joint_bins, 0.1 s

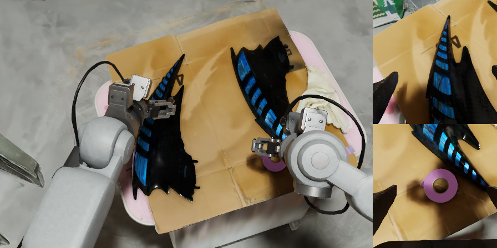R joints -54 45 2 114 105 -24 80, 449 -288 98, 40 -17 -90, -45 -89 -3, 100. L joints 23 -77 20 -69 -38 37 -3, 680 -57 106, 62 -43 -66, -57 -82 1, 100. Camera 111 56 1039, 44 -16 -88, -33 -94 0

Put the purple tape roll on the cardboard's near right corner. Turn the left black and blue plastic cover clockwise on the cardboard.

130 130 127 126 128 129 131 255 124 126 130 135 129 127 134 255
